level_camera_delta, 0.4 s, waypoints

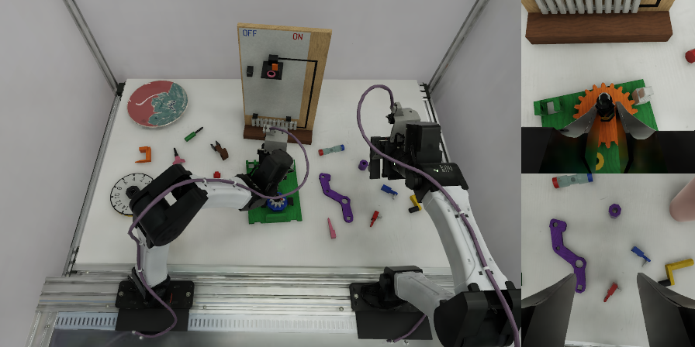R 310 761 457, -6 71 70, 100 0 8, 69. L 34 886 548, 16 41 90, 99 -2 -17, 16. Camera 962, -1 87 50, 100 1 0

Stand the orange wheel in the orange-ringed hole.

R500500500500500500501 L499499498497501502484
